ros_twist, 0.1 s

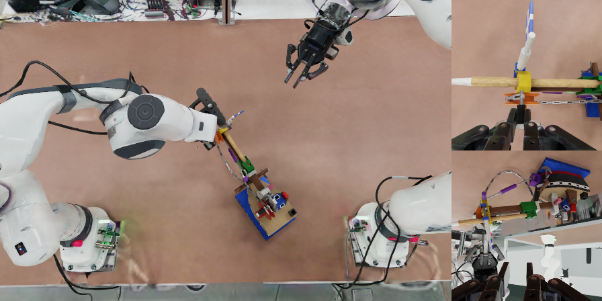R 371 -178 374, -73 56 -40, -60 -80 -2, 22. L 252 72 273, 28 -29 -91, -83 -55 -8, 10. Camera -85 18 1042, 34 0 -94, -1 -100 -1

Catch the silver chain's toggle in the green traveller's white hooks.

right_twist: {linear: {x: 0.000, y: 0.000, z: 0.000}, angular: {x: 0.00, y: 0.00, z: 0.00}}
right_gripper: {position: 0.021}
left_twist: {linear: {x: -0.039, y: -0.023, z: -0.011}, angular: {x: 0.00, y: 0.00, z: 0.00}}
left_gripper: {position: 0.000}
